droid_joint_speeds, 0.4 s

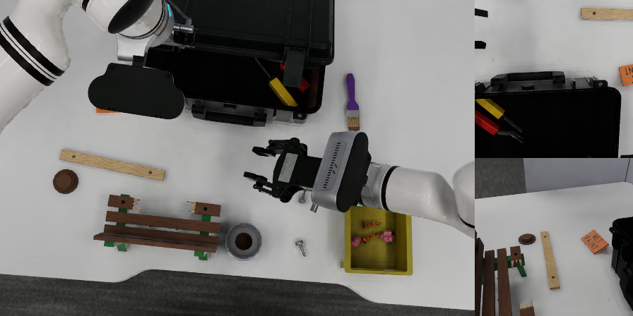R joints 39 96 -155 -52 -20 -31 62, 356 -9 110, 20 78 -59, 97 -23 3, 35. L joints -72 -98 110 58 -48 -87 141, 485 130 236, 29 -1 -96, 3 100 0, 32. Camera 156 3 975, 23 2 -97, 10 -99 0

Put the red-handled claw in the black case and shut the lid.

[0.15, 0.01, -0.24, -0.10, -0.27, -0.04, 0.20, 0.42, 0.00, 0.00, 0.00, 0.00, 0.00, 0.00, 0.00, 1.00]
